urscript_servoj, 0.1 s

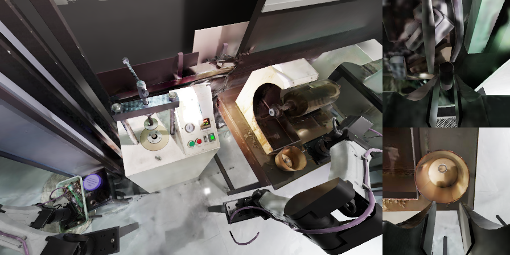R joints -57 76 58 -42 12 20, 145 -576 141, 9 -53 -85, -98 -18 0, 34. L joints 61 177 73 9 7 28, 119 511 -348, 7 -13 -99, 54 -83 15, 19. Camera 52 -1 732, 43 -17 -89, -20 -98 10
servoj([-0.9938, 1.3275, 1.0177, -0.7322, 0.2101, 0.3424]) # right
rq_move(156) # right
servoj([1.0616, 3.0827, 1.2752, 0.1579, 0.1231, 0.4817]) # left
rq_move(200) # left

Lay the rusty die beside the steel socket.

rq_move(157) # right
servoj([1.0721, 2.9723, 1.1991, 0.1653, 0.1189, 0.4813]) # left
rq_move(255) # left
